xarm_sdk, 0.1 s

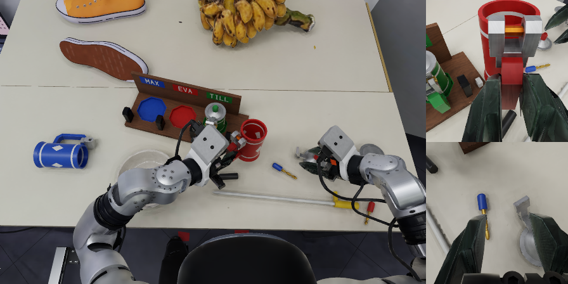R 285 -206 76, 45 54 -71, 72 -69 -8, 40. L 286 -21 143, 50 -74 -45, -80 -59 7, 14. Camera 79 30 678, 39 -2 -92, -5 -100 0
right.set_servo_cartesian([284.7, -205.8, 75.7, -173.8, -44.7, 41.5])
right.set_gripper_position(411)
left.set_servo_cartesian([286.5, -21.0, 143.4, 171.0, -62.6, -45.7])
left.set_gripper_position(145)

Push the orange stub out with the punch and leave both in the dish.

right.set_servo_cartesian([281.8, -185.8, 75.5, -173.1, -46.7, 46.5])
right.set_gripper_position(416)
left.set_servo_cartesian([278.4, 8.6, 155.4, 170.7, -63.7, -42.4])
left.set_gripper_position(0)
